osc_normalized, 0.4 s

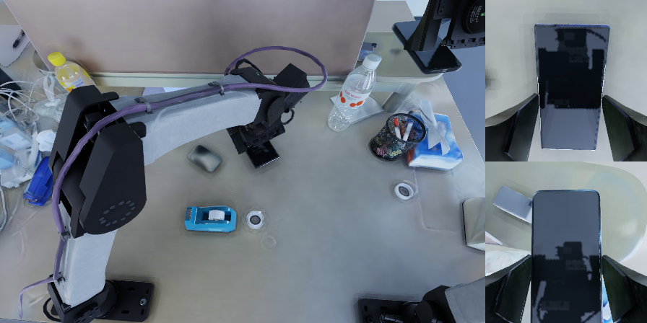R 523 -347 236, 79 15 -59, 18 -98 -1, 77. L 385 12 47, 47 19 -86, 49 -87 8, 72. Camera 55 5 554, 46 6 -89, 6 -100 -3

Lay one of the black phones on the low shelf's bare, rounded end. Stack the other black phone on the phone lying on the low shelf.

[0.240, -0.063, -0.148, -0.005, 0.002, -0.120, -0.50, -0.002, 0.001, -0.047, 0.004, 0.001, 0.001, -0.38]
